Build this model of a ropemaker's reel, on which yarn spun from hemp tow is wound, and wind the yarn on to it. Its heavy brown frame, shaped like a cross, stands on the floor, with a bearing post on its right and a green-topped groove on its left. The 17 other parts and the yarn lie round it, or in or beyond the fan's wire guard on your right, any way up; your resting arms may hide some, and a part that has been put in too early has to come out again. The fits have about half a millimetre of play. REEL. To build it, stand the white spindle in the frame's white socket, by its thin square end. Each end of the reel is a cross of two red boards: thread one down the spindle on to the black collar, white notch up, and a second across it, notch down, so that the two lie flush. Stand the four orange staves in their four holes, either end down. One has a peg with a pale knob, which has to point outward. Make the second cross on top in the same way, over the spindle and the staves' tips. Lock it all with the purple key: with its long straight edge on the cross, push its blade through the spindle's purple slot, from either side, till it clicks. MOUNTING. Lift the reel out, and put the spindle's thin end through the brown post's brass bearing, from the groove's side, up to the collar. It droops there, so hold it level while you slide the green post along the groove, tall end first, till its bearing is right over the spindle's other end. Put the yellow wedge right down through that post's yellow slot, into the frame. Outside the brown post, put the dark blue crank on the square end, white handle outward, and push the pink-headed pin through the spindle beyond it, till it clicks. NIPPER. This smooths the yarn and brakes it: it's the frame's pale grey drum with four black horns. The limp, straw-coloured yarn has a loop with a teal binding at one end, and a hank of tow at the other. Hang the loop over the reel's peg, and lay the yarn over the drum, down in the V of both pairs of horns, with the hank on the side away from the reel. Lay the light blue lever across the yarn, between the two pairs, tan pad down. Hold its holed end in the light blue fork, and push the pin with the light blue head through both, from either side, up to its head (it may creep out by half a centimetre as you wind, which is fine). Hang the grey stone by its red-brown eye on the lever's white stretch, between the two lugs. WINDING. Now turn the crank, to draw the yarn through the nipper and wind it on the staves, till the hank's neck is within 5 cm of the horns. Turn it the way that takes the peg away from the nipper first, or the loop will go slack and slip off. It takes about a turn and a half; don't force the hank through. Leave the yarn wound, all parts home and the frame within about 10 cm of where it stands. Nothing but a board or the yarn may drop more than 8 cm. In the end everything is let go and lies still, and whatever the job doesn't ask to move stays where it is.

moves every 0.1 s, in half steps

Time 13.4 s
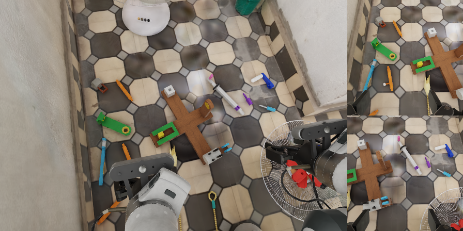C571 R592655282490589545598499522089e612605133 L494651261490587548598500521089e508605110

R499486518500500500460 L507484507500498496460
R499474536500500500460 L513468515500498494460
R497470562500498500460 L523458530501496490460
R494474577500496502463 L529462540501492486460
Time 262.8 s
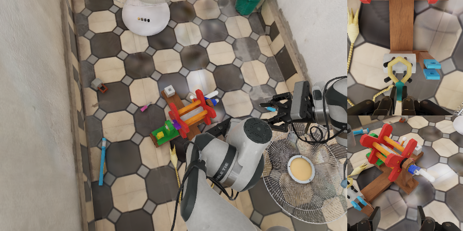C571 R594684313438576518528500596060e590577204 L563707275505600493586500551012e507580191

L469500559
L471500559
L473492558498500498490
L473488560496500498490
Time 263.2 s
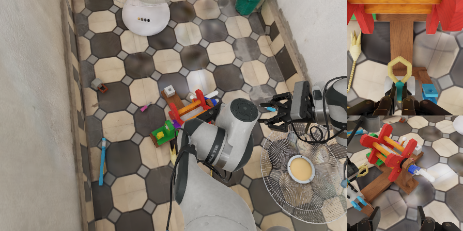C571 R594684313438576518528500596060e590577204 L556706287505600492586500551012e509582197

L475476558492500497490
L478470556490500495490
L480464554489502493490
L480464554490502495490
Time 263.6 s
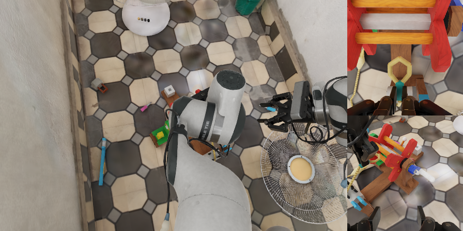C571 R594684313438576518528500596060e590577204 L551700298508599486586500551012e510585204

L480464552490500495490
L480464554489500493490
L479472558489500493490
L477478560487500493490
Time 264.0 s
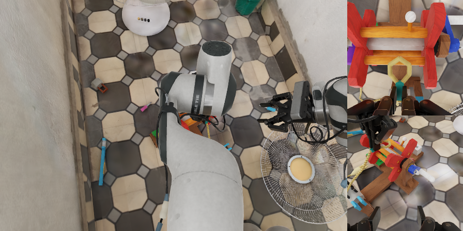C571 R594684313438576518528500596060e590577204 L545693310513597478586500551012e510590213

L479492564485502493490e494552577
L477498564485502491490e490560581
L475502564485500491490
L479502560485500491490
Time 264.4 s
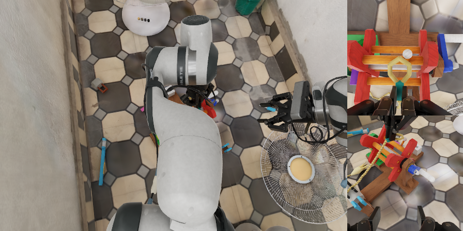C571 R594684313438576518528500596060e590577204 L539693322519593468586500551012e509601228

L490502547489502493490
L489502537492502495490
L499498516
L504498506
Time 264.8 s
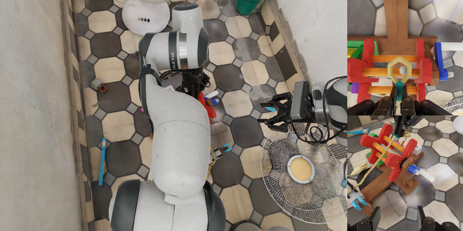C571 R594684313438576518528500596060e590577204 L537693328521591463586500550012e507612237

L506500500
hold
hold
hold
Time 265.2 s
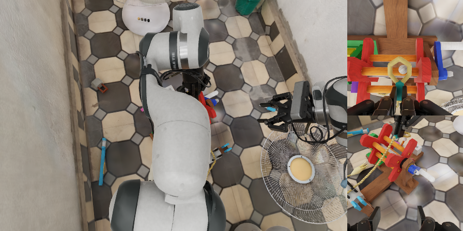C571 R594684313438576518528500596060e590577204 L537693328521591463586500550012e507612237

hold
hold
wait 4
L502500502496500496490
L502498502492500495490
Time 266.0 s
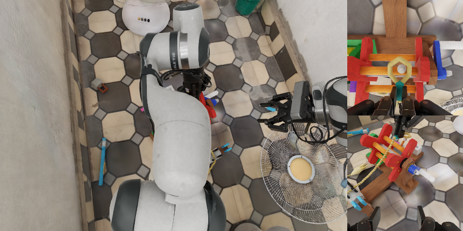C571 R594684313438576518528500596060e590577204 L538693328522590462586500550012e507613238

L500498504487500493490
L502498504487500491490
L508504497491500493490
L509514491
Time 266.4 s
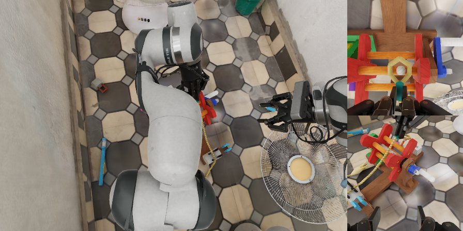C571 R594684313438576518528500596060e590577204 L538694328526586456586499551012e506620242

L513518483
L513518481
L507514483
L503512488
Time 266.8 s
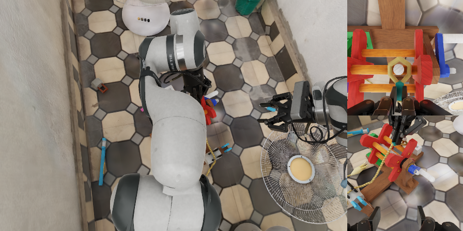C571 R594684313438576518528500596060e590577204 L541698324527586456586499551012e507616240

L502506494
hold
hold
hold
hold
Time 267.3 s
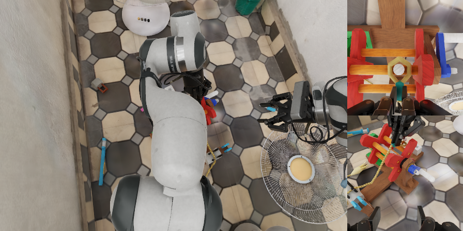C571 R594684313438576518528500596060e590577204 L541698324527586456586499551012e507615239

L498500500500500500514
L500500500500500500510
L500498500500500500510
hold
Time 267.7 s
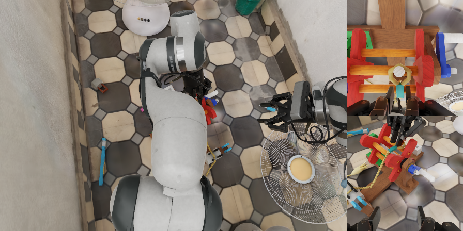C571 R594684313438576518528500596060e591577205 L541698324527586456586499551022e507615240

R513514507498502494478 L493480509
R527528514495502488478 L487464517
R542544525495500484481 L471452512504516496505
R549550530495500482490 L462456499507530491505
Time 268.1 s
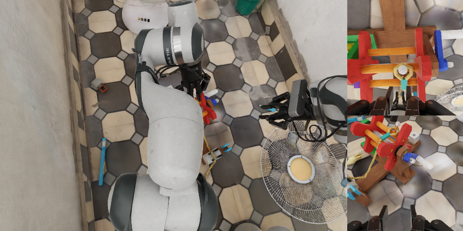C571 R601691317445582516529501596038e596578209 L537691326525586456590496543025e505616240

R555552532492500481500 L459468485511538489500
R550552528492500479500 L456476479511540489500
R553550530492500479500 L452488476511540489500
R553552530494502480500 L452492478511540489500
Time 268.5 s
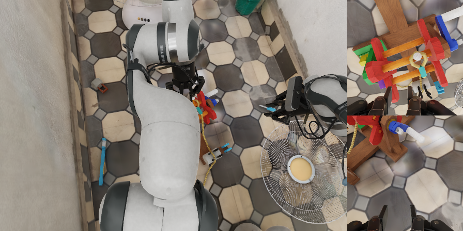C571 R612702323458590512529501596038e607580217 L527686322519588457598485514027e503609236

R553552530492502481500 L452494476511540489500
R552552528492500481500 L452494476509540489500
R551550530492500479500 L452496476509540489500
R553550532494502478500 L450500476507540489500
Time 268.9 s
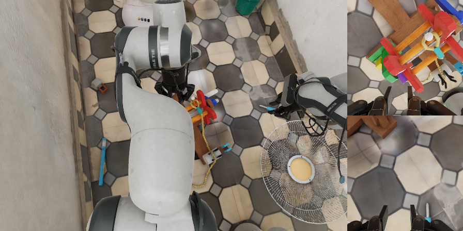C571 R623713329472596508530501595038e617585225 L517684317513590458596477482027e500602230

R555550530494502478500 L450502476507542489500
R553550530492500481500 L452502476507542489500
R555550530492500481500 L452506478507540489500
R555550532494502478500 L452506476507540489500
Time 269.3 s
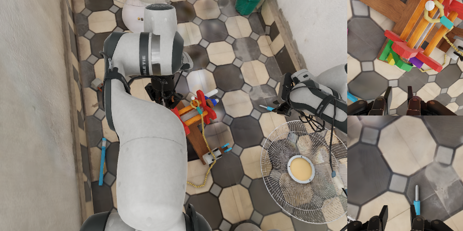C571 R634724334486599503531501595038e623592235 L506684312507591459583472452027e498597225

R553548530494502478500 L450508476505542490500
R548546528494500480500 L450510476505542490500
R538532521495500486500 L452510478503542490500
R527520514497502490500 L452512476503542490500
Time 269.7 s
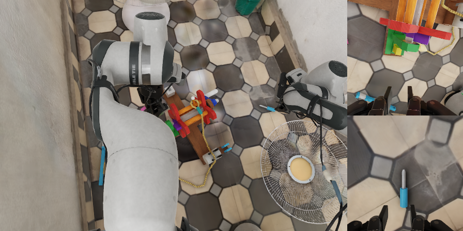C571 R643733339498600500531501595038e625599243 L496686307502592460561467428027e495592220

R510502505 L452514476503542490500
R502498502 L452516478503542490500
L452518478501540492500
L454520478501542492500
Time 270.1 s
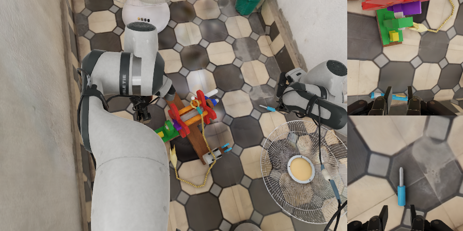C571 R644734340500600499531501595038e625600244 L485689303496592461533465412027e493589216

L456522477499542490500
L454522478499542490500
L454524482499542492500
L456526479499542492500
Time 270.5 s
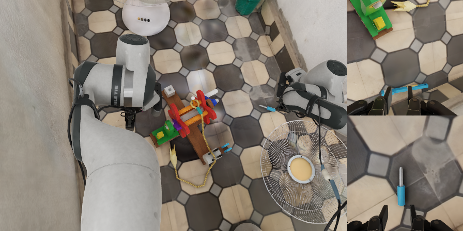C571 R644734340500600499531501595038e625600244 L476694298489592462500462407027e492587212

L460528479497542492500
L456530479497542492500
L458532481495542492500
L460534481495542490500
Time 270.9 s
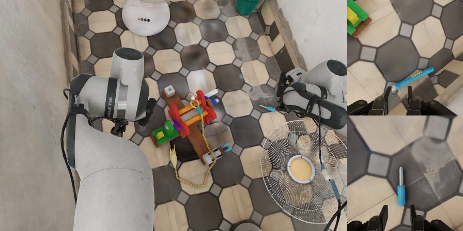C571 R644733340500600499531501595038e625600244 L467700294483592463469460414027e490586210

L463534483495542490500
L465538483495542492500
L466540483493542493500
L469542486493542493500
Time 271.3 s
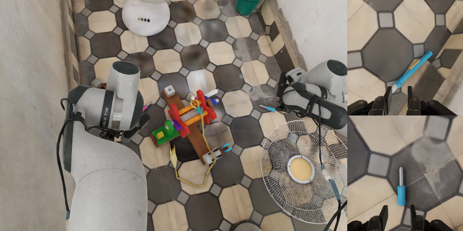C571 R644733340500600499532501595038e625600244 L459708290478591465441459431027e489586210

L469544488493540493500
L469546488491540493500
L473548488489540493500
L475548492492542495500
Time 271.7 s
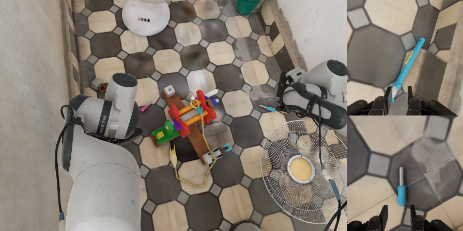C571 R644733340500600499531501595038e625599244 L453717288472590466421458456027e487588213

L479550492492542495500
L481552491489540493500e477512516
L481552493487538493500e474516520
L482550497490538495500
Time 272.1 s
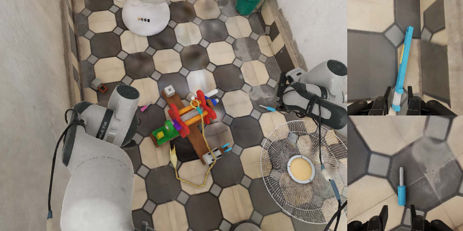C571 R644733340500600499531501595038e625599244 L449728286466588468409460486027e484590216

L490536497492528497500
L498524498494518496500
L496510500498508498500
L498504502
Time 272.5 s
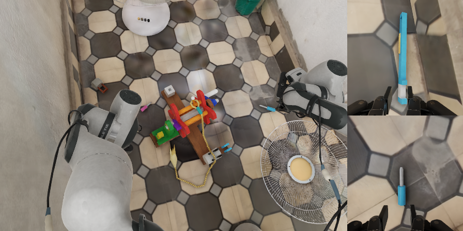C571 R644733340500600499531501595038e625599244 L448732285464588469408461498027e483592218

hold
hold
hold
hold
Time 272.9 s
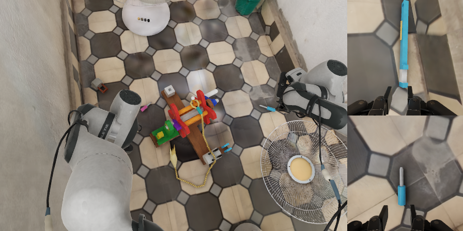C571 R644733340500600499531501595038e625600244 L448732286464588469408461498027e483592218

hold
R500522502 L495510484
R500542502500500498500 L492520471
R502564506500500496500 L484534449
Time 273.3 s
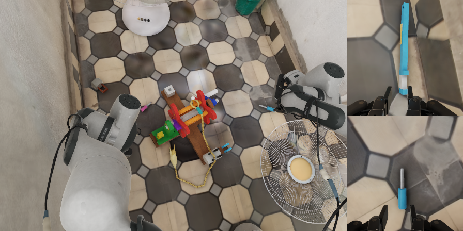C571 R643739339500600499531501595038e626602245 L447735281464588469408461498027e482592217

R503568508 L481538439502502500500
R503552508 L480542447
R506536504 L481542463e472508502
R506514504 L485534485e469514509
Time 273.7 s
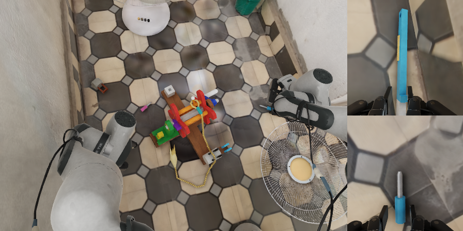C571 R644748340501600499531501595038e627607250 L443743271463588470408461498027e479592217

R502504504 L488528495
R500502504500500496462 L494512500
R502504502498500498462
R504504500498500498465 L498500502500500502472
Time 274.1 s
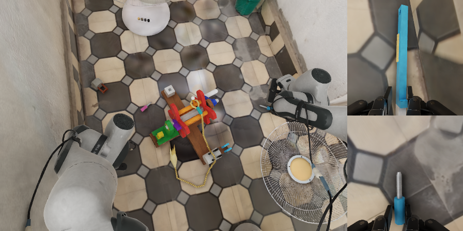C571 R644749340502600499531501595021e627607250 L442746271464588470408461498026e476593218

R502502502500500500474 L498500500500500502472
R500502500500500500483 L500500500500500502475
R498502500500500500484 L504504500500500498483e488502499
R500502500500500500484 L504504500500500498483e488502499
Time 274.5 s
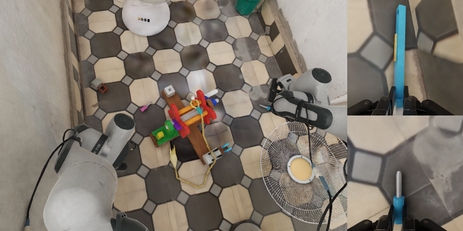C571 R644749340502600499531500595016e627607251 L442745271463588470408461498016e476593217

R500502500 L500504498500498500483
L500504498
L500504500
L500504500
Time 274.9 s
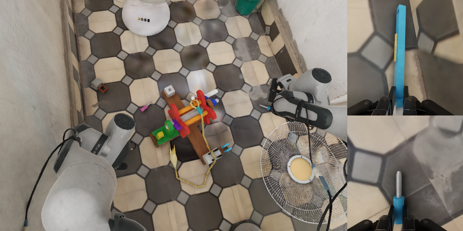C571 R644749340502600499531500595016e627607250 L442745271463588470408460498016e476593217

L500504500
R500478500 L500482500
R500456500 L500460500
R498426496498504504490 L508430497504488500490
R495414492495508506490 L518418495510478499490
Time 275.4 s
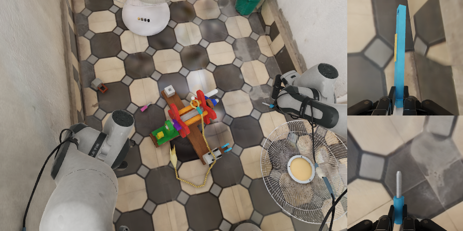C571 R644739340500600498534502594016e625603247 L443736271464589471409460491016e479589212

R495414490493508511490 L532422493514470497490
R491416491493510511490 L538428495514464497490
R489416487495512512490 L546432496512462497490
R486414481495510510490 L550434496512462497490
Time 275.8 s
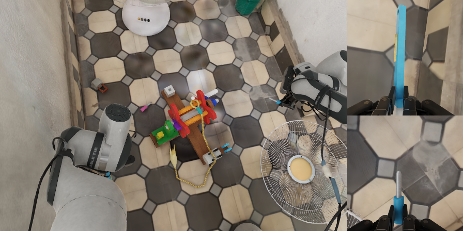C571 R642722338493600494541508591016e623596241 L452722271474592472414465463016e485582200

R480418476493510513490 L558440495512462497490
R478420472491510513490 L562444493510462497490
R473424468493510511490 L566450495508462497490
R471426464493510511490 L568454497508462497490
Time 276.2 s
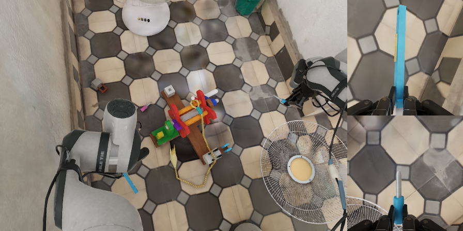C571 R637706333484598489546517587016e619590234 L465711271484595473428470437016e491579191

R464432457493512511490 L570460496508462497490
R464436453491512511490 L572462494508462497490
R462442449493512509490 L576468494506462498490
R458446447493510509490 L576470494504462498490
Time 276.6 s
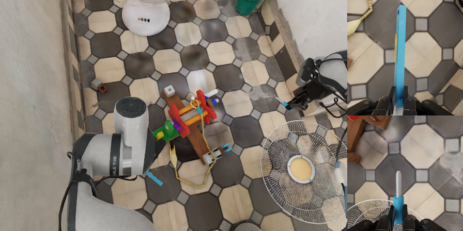C571 R629694323476596485552526581016e614585226 L481704271493597476449476417016e495577184

R453454442493510511490 L576476496504462496490
R453458440491510511490 L576478496504462496490
R453464438491512509490 L578482494502460496490
R451470436491512509490 L580484494500460498490
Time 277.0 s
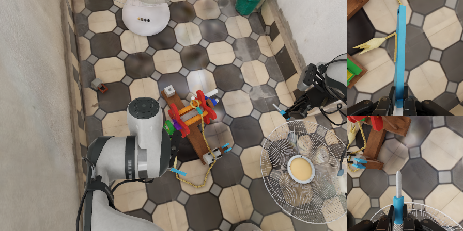C571 R620686311468593480556535575016e607580217 L497700270504597477476479405016e498577179

R449478434491510509490 L580488498500462496490
R449484434491510509490 L580490498500462496490
R449490434491510509490 L580496496500460496490
R447496434493510509490 L578498496498460496490
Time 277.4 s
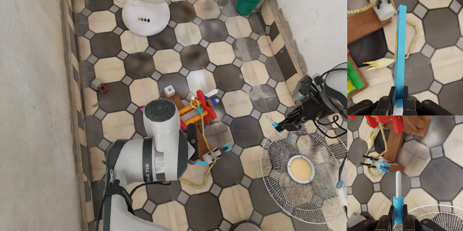C571 R609683297460589476559545567015e599578209 L515698270513597479504478402015e500577178

R449504434491510509490 L580504498498462496490
R447510434491512509490 L578504500496462494490
R449518436491510509490 L580512498496462494490
R451524438491510507490 L578516498494462495490
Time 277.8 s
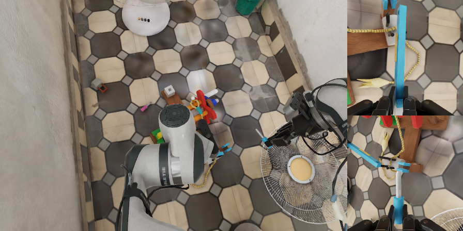C571 R598686284453584473561553559015e593576202 L532700269523595481531474409015e502577178

R453534442489510507490 L572524500494462496490
R455540445491510509490 L570530500494464495490
R460550451491510509490 L548528500496474496490
R462556455491510507490 L532520499496484496490
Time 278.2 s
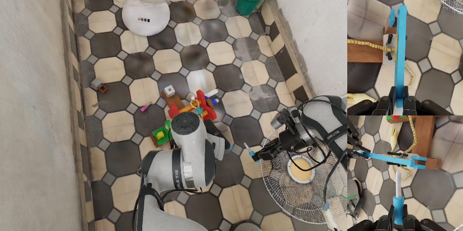C571 R589696272446578469561562549015e592576200 L544705269530594483550469419015e502577182

R469564464489510507490 L512506503498492498490
R474570472489510507490 L504500502
R482574481489508507490
R487574487491508507490
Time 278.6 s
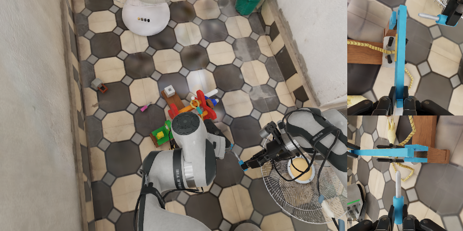C571 R584710266440572466561569540015e597577207 L545706269531593483552468421015e502577183

R492554497492506505490
R498536498496504504490
R500510502
hold
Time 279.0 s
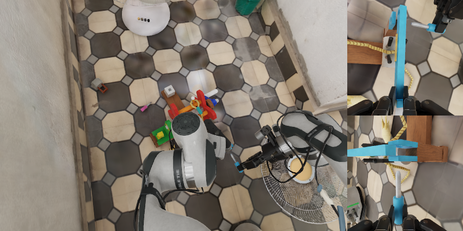C571 R584717266438570465560572536015e602579214 L545706269531594483552468421015e502577183

hold
hold
hold
hold
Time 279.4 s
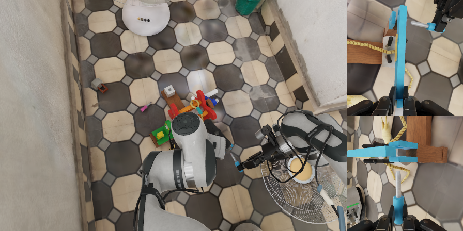C571 R584717266438570465560571536015e602579214 L545706269531593483552468421015e502577183

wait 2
L498506500
L494510500500498496490
L494510500
L496508502
hold
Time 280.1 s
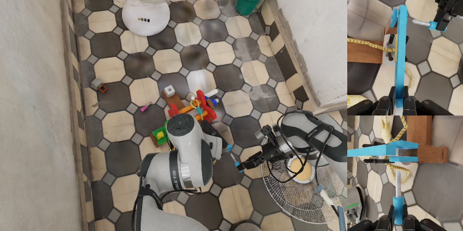C571 R583717266437570465560571536015e602579214 L544707269533593483552467421015e502577184

L502506502
L502512502
L502516502
L502518502
L500516502
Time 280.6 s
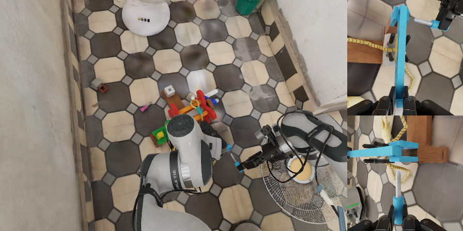C571 R583717266437570465560571536016e602579214 L545709269533593483552467421015e502578185

L500516502
L500514502
L502512502
L502510502
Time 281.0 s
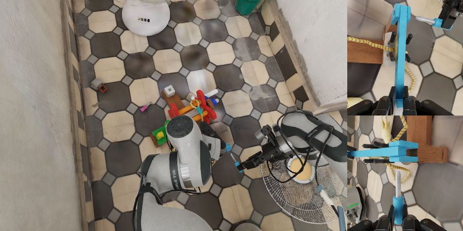C571 R583717266437570465560571536016e602579214 L545712269533593483552467421015e501578187

L500510502
L500508502
L500506502
hold
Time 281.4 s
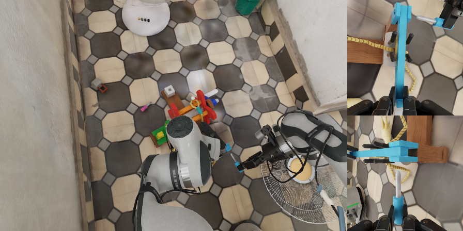C571 R583717266437570465560571536016e602579214 L545712269533593483552467421015e501578188

hold
hold
hold
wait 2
L500500500502500502490
